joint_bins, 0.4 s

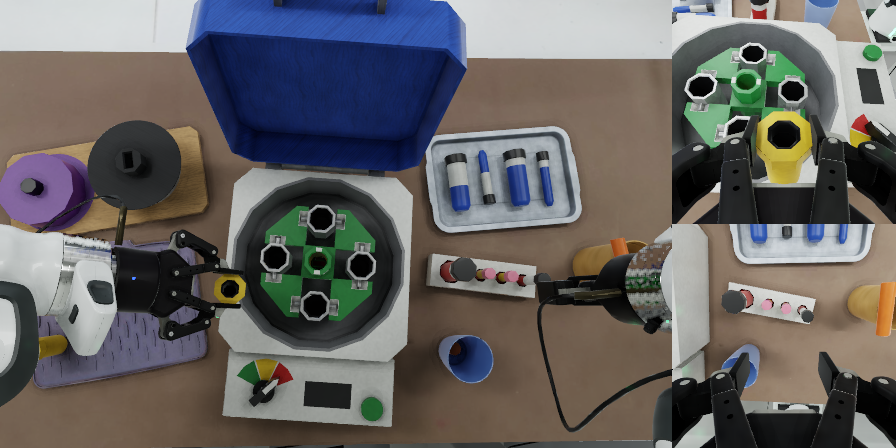R joints 55 -25 -38 -122 -16 101 20, 448 -319 271, 0 0 -100, 7 -100 0, 67. L joints -23 -14 7 -130 -51 113 102, 448 142 241, -7 -74 -67, -100 4 6, 43. Camera 444 9 851, 16 -2 -99, 0 -100 2

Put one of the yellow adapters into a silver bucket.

128 128 128 128 128 128 128 193 127 145 129 134 101 127 152 8
